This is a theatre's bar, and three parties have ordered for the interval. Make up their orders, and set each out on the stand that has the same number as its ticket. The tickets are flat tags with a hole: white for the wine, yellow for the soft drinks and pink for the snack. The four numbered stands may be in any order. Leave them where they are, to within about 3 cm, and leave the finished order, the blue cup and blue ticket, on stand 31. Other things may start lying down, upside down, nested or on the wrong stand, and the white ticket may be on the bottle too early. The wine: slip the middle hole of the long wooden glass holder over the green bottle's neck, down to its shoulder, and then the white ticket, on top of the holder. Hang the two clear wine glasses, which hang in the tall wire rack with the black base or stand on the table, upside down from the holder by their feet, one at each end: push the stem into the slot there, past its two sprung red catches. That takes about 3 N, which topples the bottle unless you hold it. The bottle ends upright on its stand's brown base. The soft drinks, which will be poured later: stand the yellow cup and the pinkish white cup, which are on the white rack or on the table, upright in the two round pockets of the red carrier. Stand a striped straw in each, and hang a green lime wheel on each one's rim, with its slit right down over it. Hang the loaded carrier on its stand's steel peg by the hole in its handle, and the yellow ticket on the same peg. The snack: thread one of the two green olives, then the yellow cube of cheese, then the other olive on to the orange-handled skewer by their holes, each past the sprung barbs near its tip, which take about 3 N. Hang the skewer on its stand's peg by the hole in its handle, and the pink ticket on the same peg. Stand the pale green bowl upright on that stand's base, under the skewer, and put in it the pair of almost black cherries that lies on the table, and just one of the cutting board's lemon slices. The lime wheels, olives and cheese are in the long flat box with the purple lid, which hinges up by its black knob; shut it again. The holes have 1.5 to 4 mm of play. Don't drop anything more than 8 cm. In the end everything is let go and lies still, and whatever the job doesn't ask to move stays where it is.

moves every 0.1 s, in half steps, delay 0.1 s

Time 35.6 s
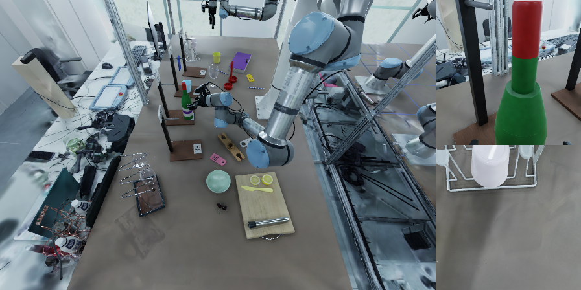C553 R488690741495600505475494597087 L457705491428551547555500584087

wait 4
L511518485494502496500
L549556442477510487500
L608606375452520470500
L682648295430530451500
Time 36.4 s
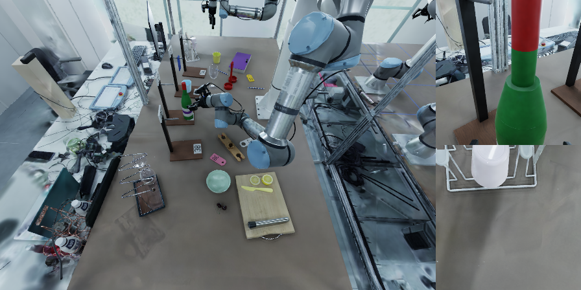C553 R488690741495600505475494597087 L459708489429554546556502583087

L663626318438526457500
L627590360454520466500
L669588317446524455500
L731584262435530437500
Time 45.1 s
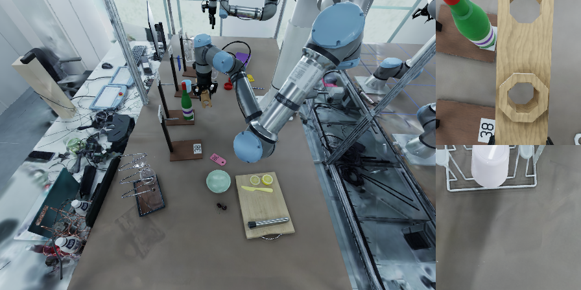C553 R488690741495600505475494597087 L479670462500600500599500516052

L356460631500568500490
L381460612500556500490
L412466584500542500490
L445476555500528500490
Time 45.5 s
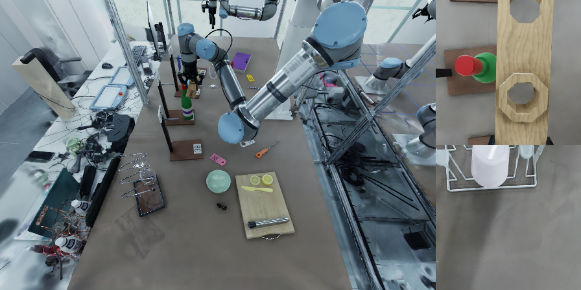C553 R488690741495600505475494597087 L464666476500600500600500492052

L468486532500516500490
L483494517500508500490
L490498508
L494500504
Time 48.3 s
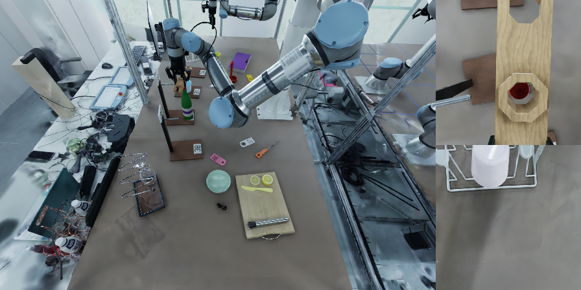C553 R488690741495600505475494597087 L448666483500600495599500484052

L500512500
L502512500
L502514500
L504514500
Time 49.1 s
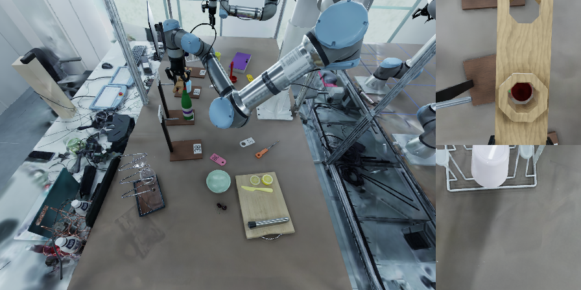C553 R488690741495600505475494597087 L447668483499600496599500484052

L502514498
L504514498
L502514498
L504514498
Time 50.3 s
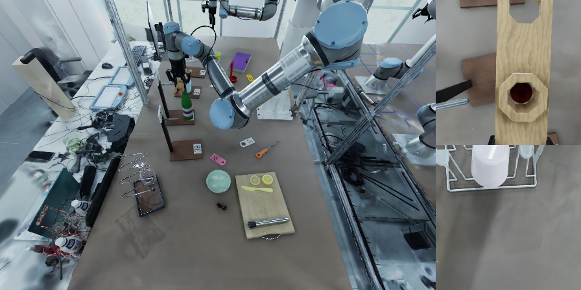C553 R488690741495600505475494597087 L447670483499600495599500484052

hold
L500510500
L500522502
L500532502
L500534500
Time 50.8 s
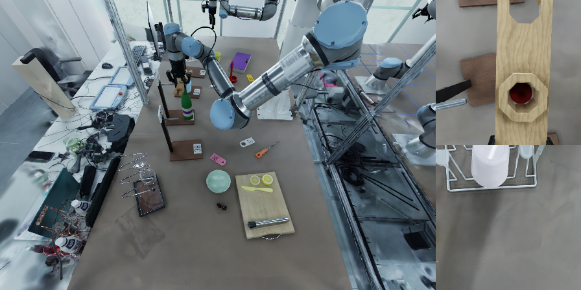C553 R488690741495600505475494597087 L448672483500600495599500484052

L500538500
L500540500
L500544500
L498546500
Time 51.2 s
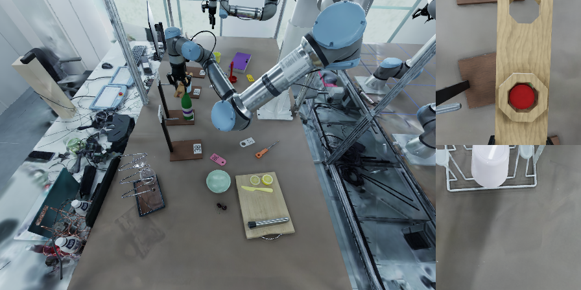C553 R488690741495600505475494597087 L448676483500600495599500484052

L498548500
L498548500
L500538500
L500538500
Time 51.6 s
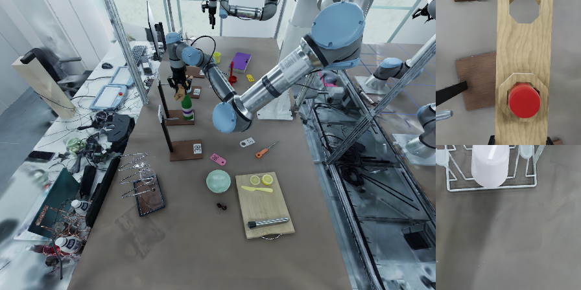C553 R488690741495600505475494597087 L448682483500600495599500484052

L500538500
L500542500
L500538500
L500528500500500500514
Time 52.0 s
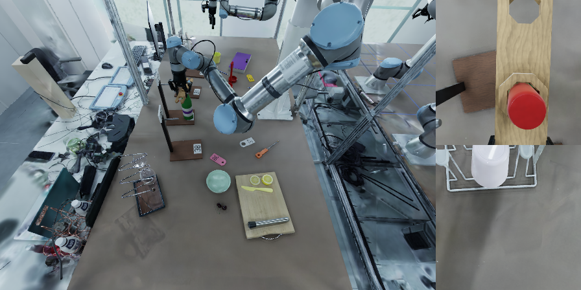C553 R488690741495600505475494597087 L448687483500600495599500484052

L500518500500500500508
L500508500500500500508
L498504500500500500508
L498500500500500500507
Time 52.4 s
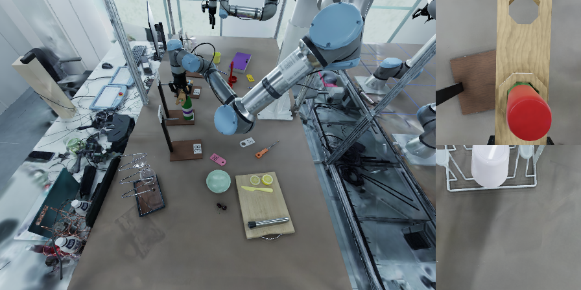C553 R488690741495600505475494597087 L448690483500600495599500484058

hold
hold
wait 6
L500480498
L500462496
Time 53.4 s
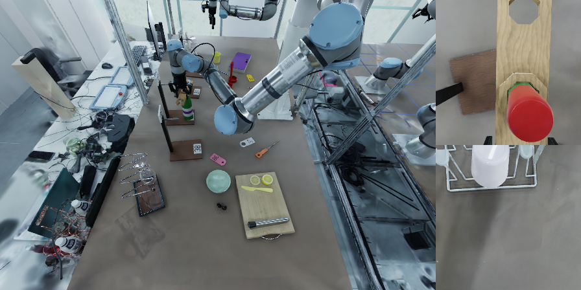C553 R488690741495600505475494597087 L448690482500600495599499484060

L500430492
L497402488
L497382484
L497368482
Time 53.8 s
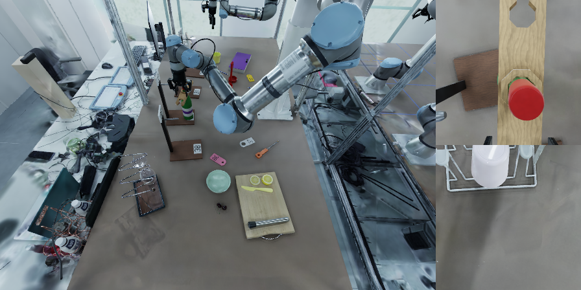C553 R488690741495600505475494597087 L447682482500600495599500484060

L497378482
L499392484
L499424488
L500452492
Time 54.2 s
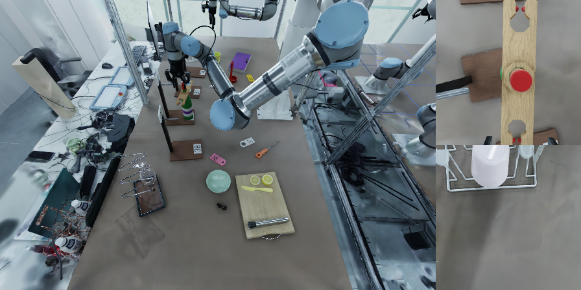C553 R488690741495600505475494597087 L447668480500600495599500484060

L500474496
L500488498
L500496500
hold
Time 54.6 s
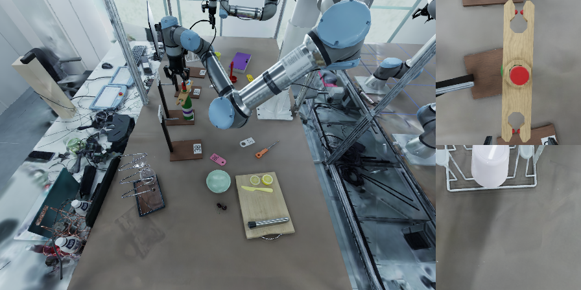C553 R488690741495600505475494597087 L447663479500600495599500484060

hold
L500504502
L500504502
L500504500
L500504500
L502504500
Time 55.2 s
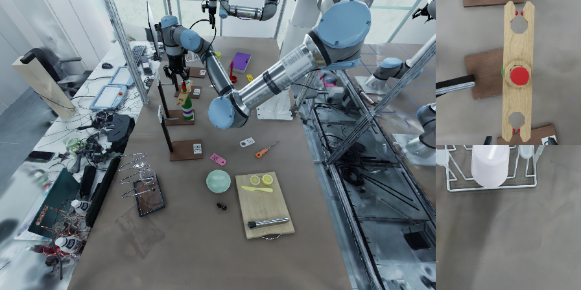C553 R488690741495600505475494597087 L447662479499600496599500484060

L502504500
L502504498
hold
hold
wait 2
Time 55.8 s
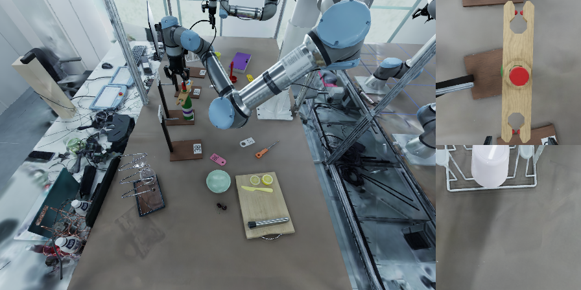C553 R488690741495600505475494597087 L447663479500600495599500484060

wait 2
L502502500500498500500
L508508500500492500500
L520520497500486500500
L534532494500478500500
L548546492500468500500
L564558489502460500500
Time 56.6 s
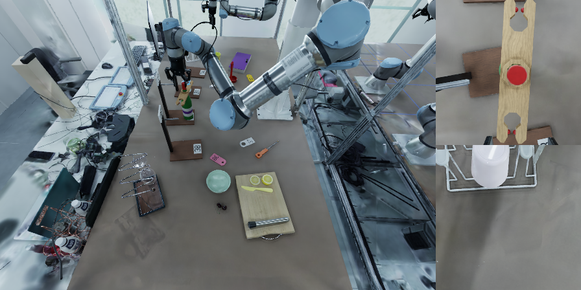C553 R488690741495600505475494597087 L449665478500600495599499489060

L577566484502452500500
L589572482502444500500
L599576479502438500500
L609578477502434500500
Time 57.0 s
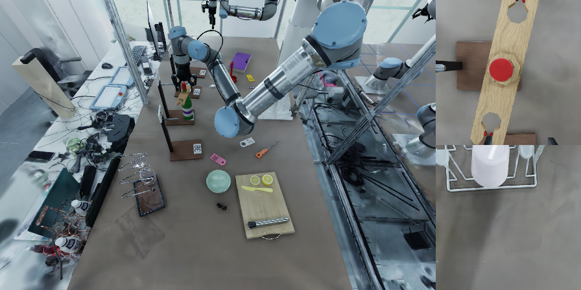C553 R488690741495600505475494597087 L458673476501600496600499508060

L617576472502430498500
L621572472502430498500
L625568470502428498500
L625560470502430496500
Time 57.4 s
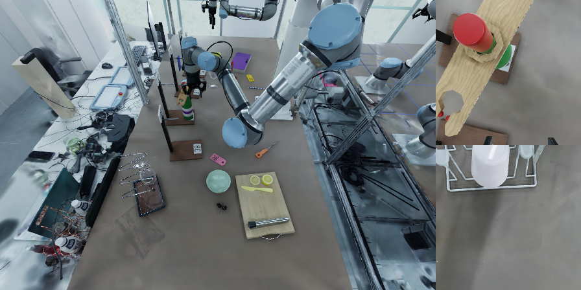C553 R488690741495600505475494597087 L471683473503600497593499536060

L621554470502432496500
L615546470500436496500
L607538471500440496500
L597530473500446498500
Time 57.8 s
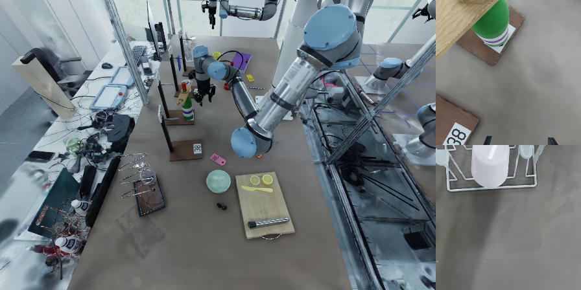C553 R488690741495600505475494597087 L486690469505600498579497561060

L583522478500454498500
L567516483500462498500
L549510488500474498500
L532506492500482500500
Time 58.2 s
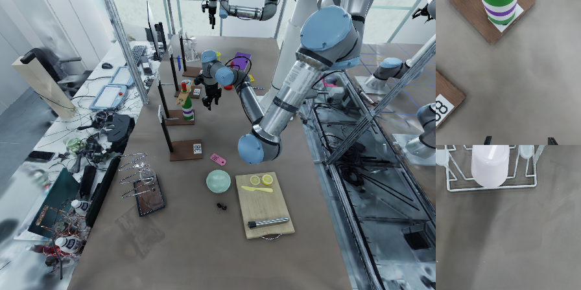C553 R488690741495600505475494597087 L496693466507600499565496576060

L518502497500490500500
L510500500
L504500502
hold
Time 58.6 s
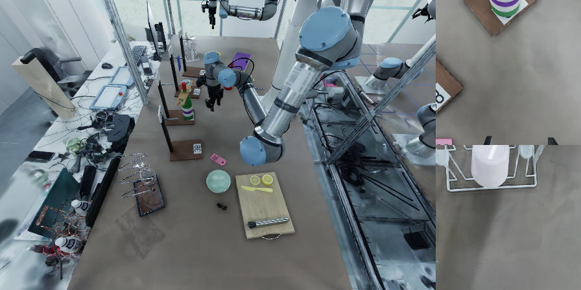C553 R488690741495600505475494597087 L499693465507600499560496580060

hold
L502502502
L508508500502496500500
L518520497502490500500
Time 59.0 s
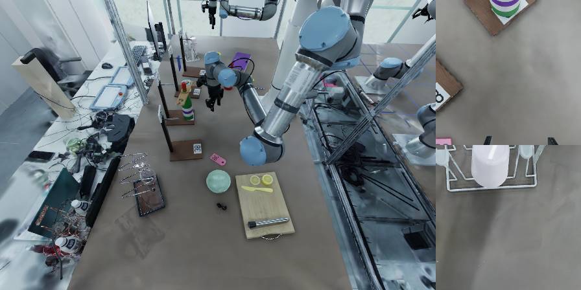C553 R488690741495600505475494597087 L499694465507600499560496580060

L530536493500482498500
L544550490500474498500
L555564485500468496500
L569574481500460496500
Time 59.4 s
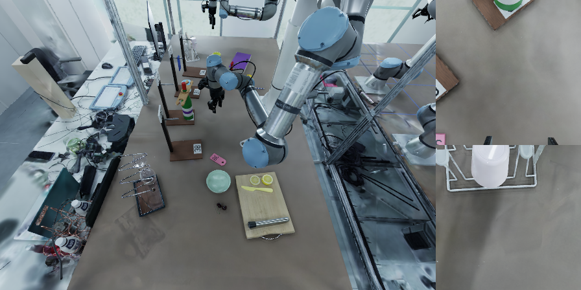C553 R488690741495600505475494597087 L503697464507600500555496584060

L581582476500454496500
L593586471498450494500
L603590469498444494500
L610588465498442494500
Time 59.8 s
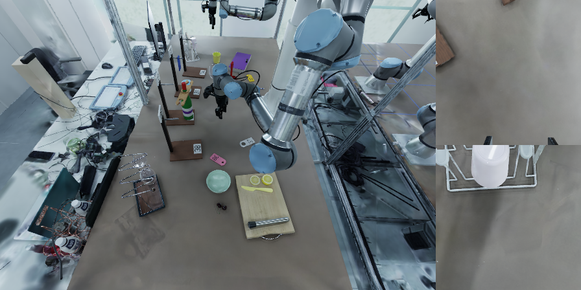C553 R488690741495600505475494597087 L512707462509600501538495592060

L618586460498438492500
L622582458500436492500
L626576454500434490500
L626568452498434490500
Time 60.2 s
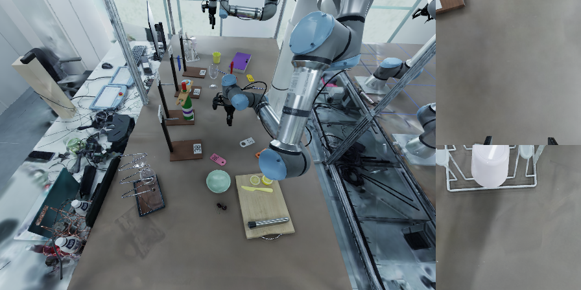C553 R488690741495600505475494597087 L526718457511599503514495599060

L624560450498436490500
L620552450498438490500
L614544452498442490500
L606534453498444490500
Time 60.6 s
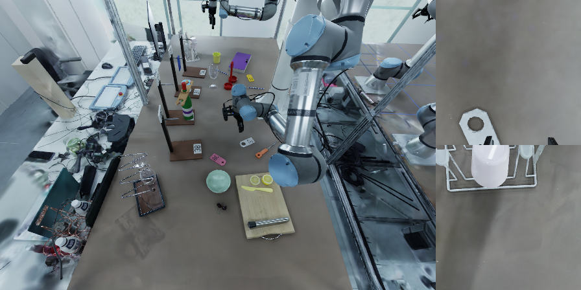C553 R488690741495600505475494597087 L541725452514599506486496599060

L596528457498450490500
L584520460498454490500
L572514464498462490500
L557510471498468492500
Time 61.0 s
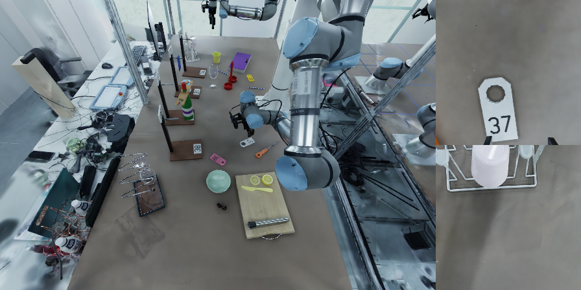C553 R488690741495600505475494597087 L553729446517598508465498594060

L541506480498478494500
L525504487500486496500
L514502493500492498500
L508502496
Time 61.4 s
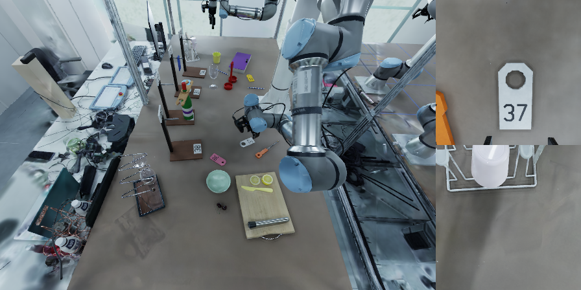C553 R488690741495600505475494597087 L559730444519598509455500589060

hold
hold
hold
hold
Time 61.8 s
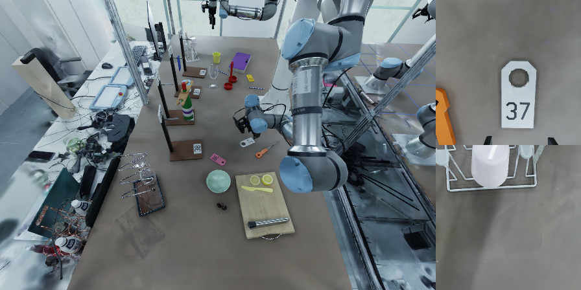C553 R488690741495600505475494597087 L559730443519598510454500589060

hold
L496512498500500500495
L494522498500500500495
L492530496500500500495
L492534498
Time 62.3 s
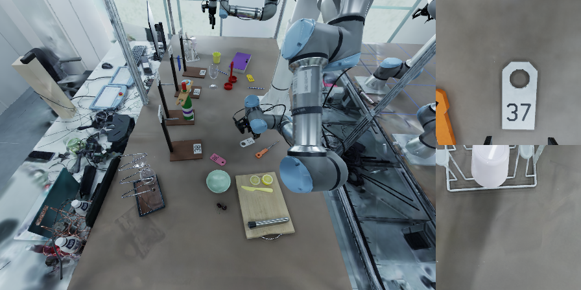C553 R488690741495600505475494597087 L559731443519598510454500589059

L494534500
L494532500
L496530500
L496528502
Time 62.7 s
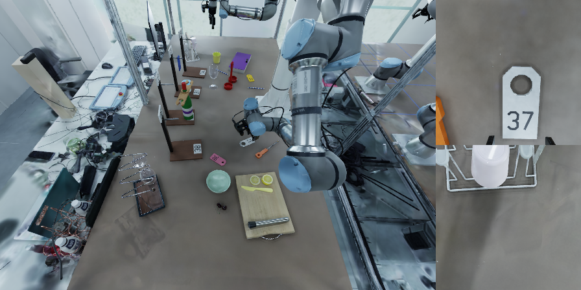C553 R488690741495600505475494597087 L558735442519598510454500589056

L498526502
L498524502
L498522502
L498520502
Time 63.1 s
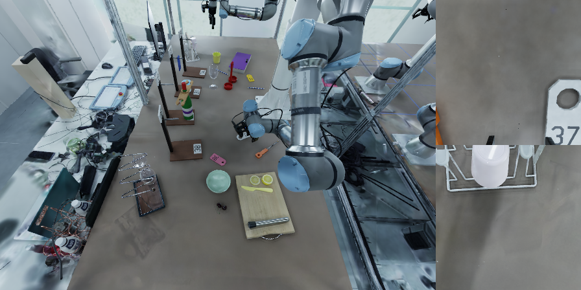C553 R488690741495600505475494597087 L558738442519598510454500589056

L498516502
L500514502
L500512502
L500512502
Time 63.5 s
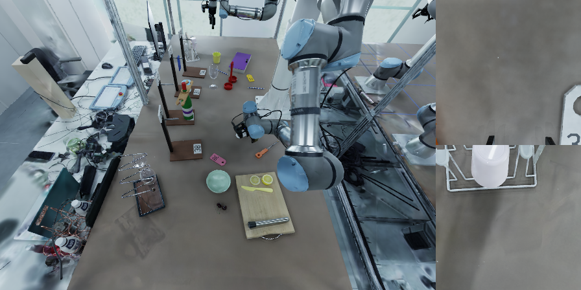C553 R488690741495600505475494597087 L558740442519598510454500589056

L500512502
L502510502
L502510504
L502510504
